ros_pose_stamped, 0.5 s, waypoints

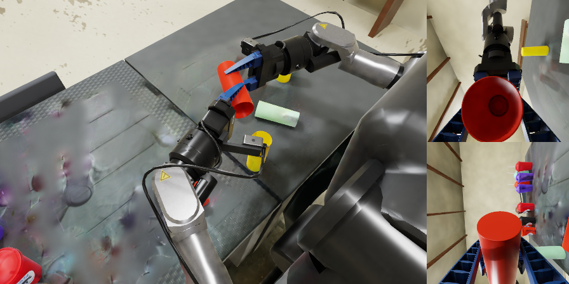R 404 -7 284, 26 96 0, -1 0 -100, 52. L 354 12 285, 25 -97 2, 3 -2 -100, 58. Camera 66 363 767, 40 -38 -84, -68 -74 1
right_pose: {position: {x: 0.4035, y: -0.0075, z: 0.2845}, orientation: {x: -0.700, y: 0.096, z: -0.093, w: 0.701}}
right_gripper: {position: 0.0524}
left_pose: {position: {x: 0.3539, y: 0.0124, z: 0.2848}, orientation: {x: -0.079, y: 0.694, z: -0.709, w: 0.101}}
left_gripper: {position: 0.0576}

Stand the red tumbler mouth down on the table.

right_pose: {position: {x: 0.4025, y: -0.0071, z: 0.2845}, orientation: {x: -0.701, y: 0.096, z: -0.092, w: 0.701}}
right_gripper: {position: 0.0359}
left_pose: {position: {x: 0.3503, y: 0.0288, z: 0.2845}, orientation: {x: -0.081, y: 0.694, z: -0.708, w: 0.100}}
left_gripper: {position: 0.0709}
